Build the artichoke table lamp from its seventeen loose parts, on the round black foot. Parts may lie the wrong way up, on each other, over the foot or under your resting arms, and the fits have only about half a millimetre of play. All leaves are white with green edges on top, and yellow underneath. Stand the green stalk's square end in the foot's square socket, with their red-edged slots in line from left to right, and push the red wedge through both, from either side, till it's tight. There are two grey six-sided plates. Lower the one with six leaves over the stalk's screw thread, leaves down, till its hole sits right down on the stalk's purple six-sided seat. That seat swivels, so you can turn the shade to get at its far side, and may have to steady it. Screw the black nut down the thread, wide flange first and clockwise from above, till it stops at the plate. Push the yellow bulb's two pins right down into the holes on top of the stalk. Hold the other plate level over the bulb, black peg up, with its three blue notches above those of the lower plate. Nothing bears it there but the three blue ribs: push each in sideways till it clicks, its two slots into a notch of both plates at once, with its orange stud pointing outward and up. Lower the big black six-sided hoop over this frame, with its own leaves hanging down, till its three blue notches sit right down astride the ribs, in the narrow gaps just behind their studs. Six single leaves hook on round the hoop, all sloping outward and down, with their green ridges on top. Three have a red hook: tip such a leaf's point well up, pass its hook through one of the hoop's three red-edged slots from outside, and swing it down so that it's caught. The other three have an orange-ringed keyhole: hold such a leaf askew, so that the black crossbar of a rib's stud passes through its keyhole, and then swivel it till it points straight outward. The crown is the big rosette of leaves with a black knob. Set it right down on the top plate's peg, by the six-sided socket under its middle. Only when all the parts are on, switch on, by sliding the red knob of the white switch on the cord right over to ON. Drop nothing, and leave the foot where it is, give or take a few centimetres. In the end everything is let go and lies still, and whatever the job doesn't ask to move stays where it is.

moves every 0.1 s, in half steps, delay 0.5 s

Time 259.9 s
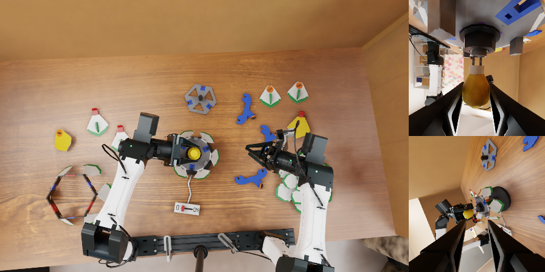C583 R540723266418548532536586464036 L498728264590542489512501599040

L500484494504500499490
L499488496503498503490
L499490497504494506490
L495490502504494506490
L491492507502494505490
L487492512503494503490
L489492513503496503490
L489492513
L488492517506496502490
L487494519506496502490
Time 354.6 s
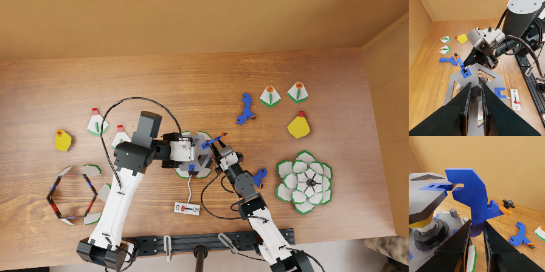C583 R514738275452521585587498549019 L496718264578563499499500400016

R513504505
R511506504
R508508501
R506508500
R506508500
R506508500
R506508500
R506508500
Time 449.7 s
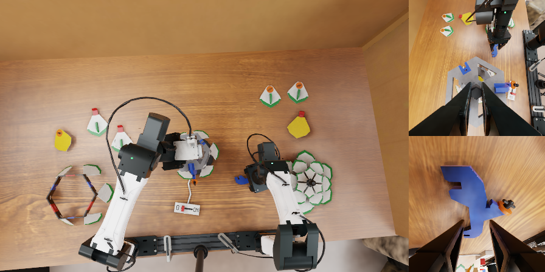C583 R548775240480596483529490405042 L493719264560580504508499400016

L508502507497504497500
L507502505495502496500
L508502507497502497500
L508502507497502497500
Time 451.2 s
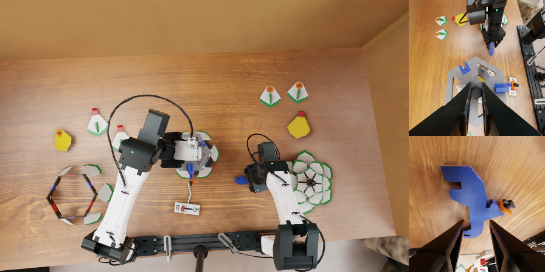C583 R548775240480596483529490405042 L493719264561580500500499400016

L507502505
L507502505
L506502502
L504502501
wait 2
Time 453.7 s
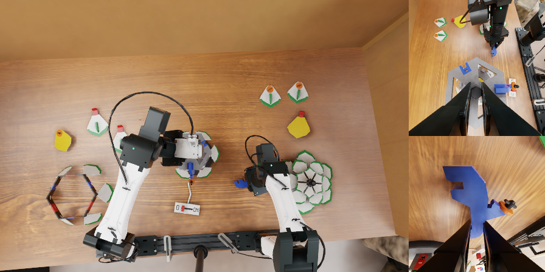C583 R546769238481597483532490406019 L494719265562578498499498400016

R490444541567442466490
R491446539568442464490
R489448538566442464490
R488450536566442462490
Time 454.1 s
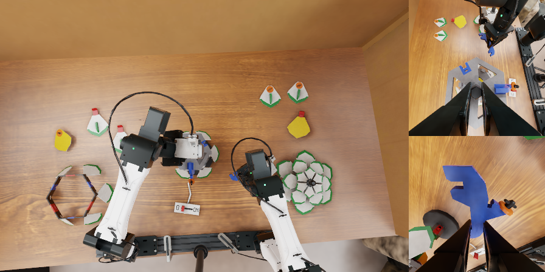C583 R540756247489598517556520420019 L494719265562578498499498400016

R486454535566442462490
R482456534567442460490
R478460533565442459490
R475466529566440457490
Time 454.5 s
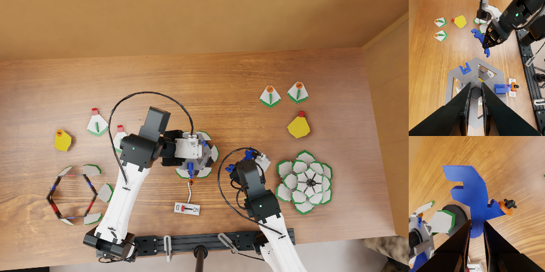C583 R535748256489584554581539456019 L494719265562578498499498400016

R472474526563440458490
R472480526561440460490
R476496521551448463490
R476510515542454466490
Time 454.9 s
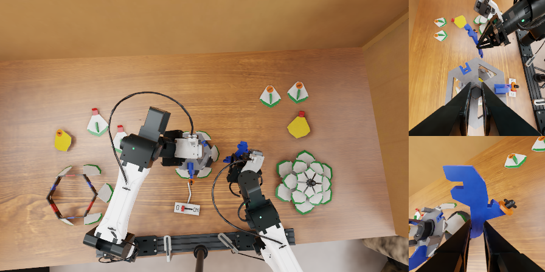C583 R532743264481562576592539491019 L494719265562578498499498400016

R472512507528462474490
R472508507522470480490
R475500504515480486490
R482498502510488491490
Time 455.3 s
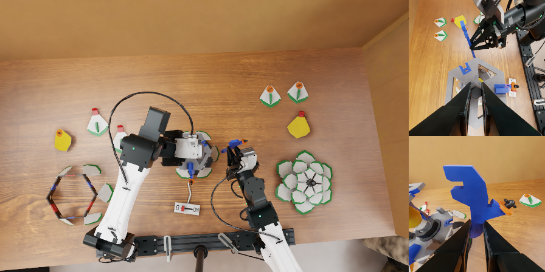C583 R527738271464532588593518531019 L494719265562578498499498400016

R487496502505494493490
R490492505506496496490
R488490504506496496490
R485488506506496496490
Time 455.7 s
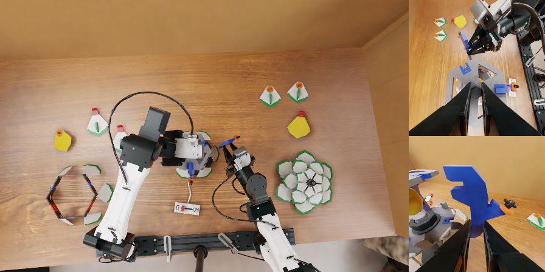C583 R524740273454526585588506546019 L494719265562578498499498400016

R487482506507498498490
R491480507507498498490
R493480508507498498490
R493480508507498498490
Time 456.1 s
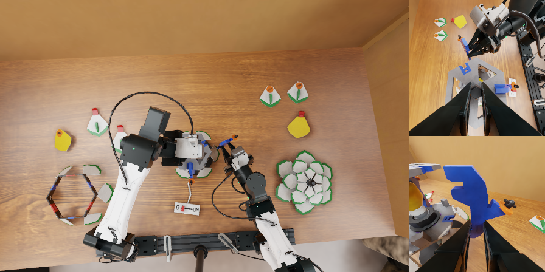C583 R523742273452526584587503548019 L494719265562578498499498400016

R493480508507498498490
R493478508507498498490
R493480508507498498490
R493478508507498498490
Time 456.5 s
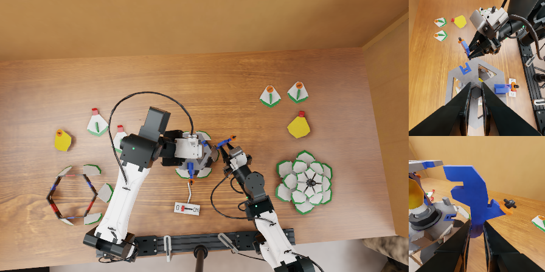C583 R522742273452527583587503549019 L494719265562578498499498400016

R494480506506498500490
R495478509506498500490
R494480506506498500490
R495480509506500500490
R495480509506500500490
R495480507506500500490
R495480507506498500490
R495480507506498500490
R494480506506498500490
R495480509506500500490
R495480509506500500490
R495480509506500500490
R495480507506498500490
R495480507506498500490
R494480506506498500490
R495480509506500500490
R495480509506500500490
R494474511506500500490
R491470514508498501490
R488464515510498501490
R488462517510498501490
R484464516511498500490
R481468517509498499490
R480472514509498499490
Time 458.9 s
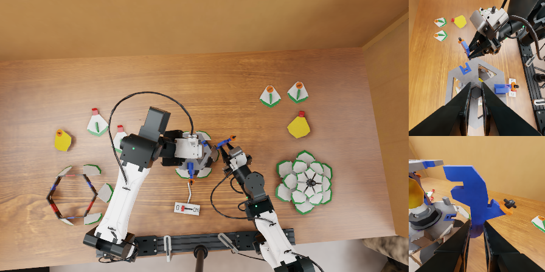C583 R522742273452527583587503550019 L494719265562578498499498400016

R478474514507498498490
R477476511507496498490
R473476510507496498490
R471480509507494498490
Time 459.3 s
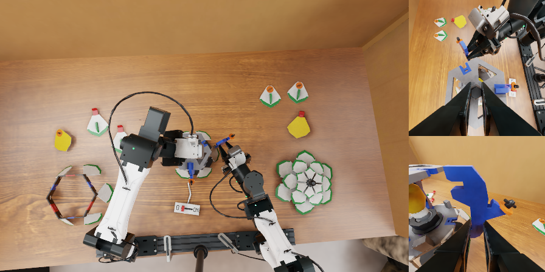C583 R520741274451526583587502550019 L494719265562578498499498400016

R472482507505494498490
R477484505505494498490
R487476508506498500490
R492476510506498500490
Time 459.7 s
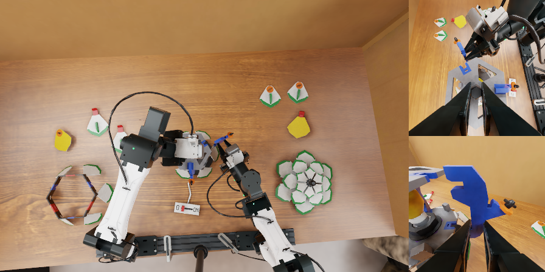C583 R519739276452525584587500549019 L494719265562578498499498400016

R492476510506500500490
R492476510506500500490
R494476511506500500490
R496476511506500500490
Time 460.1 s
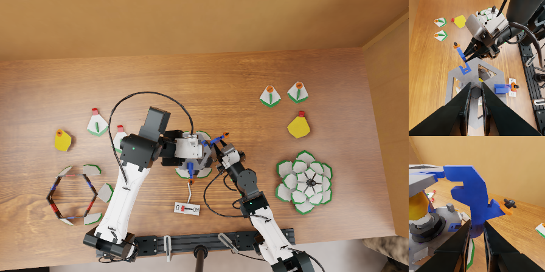C583 R516740275451526583586499551019 L494719265562578498499498400016

R496476511506500500490
R497478509506500500490
R497476509506500500490
R496476511506500500490
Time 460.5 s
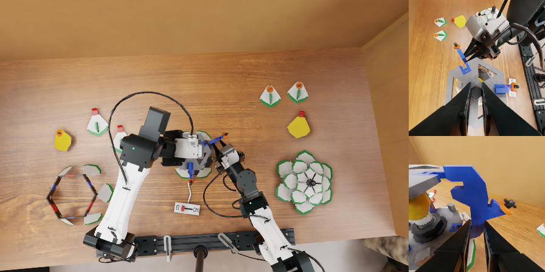C583 R515740275450526583586499552019 L494719265562578498499498400016

R497478509506500500490
R497476509506500500490
R497476509506500500490
R496476511506500500490
R496476511506500500490
R496476511506500500490
R497476509506500500490
R497476509506500500490
R497482508
R497484508
R498484506
R498484506
R498484506
R498484506
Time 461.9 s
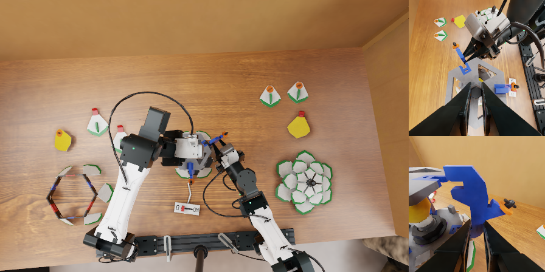C583 R515739276450526583586499552019 L494719265562578498499498400016

R495482507
R494484506
R492486506
R492488506
R494490506
R494490506504502499490
R495492507
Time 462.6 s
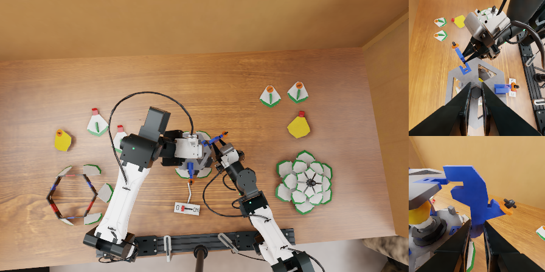C583 R515738276450525583585498552019 L494719265562578498499498400016

R498492506
R501494504503502499490
R500498500
hold
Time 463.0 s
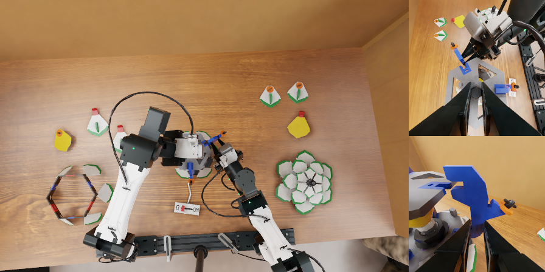C583 R513738276450525583585498552019 L494719265562578498499498400016

hold
hold
hold
hold
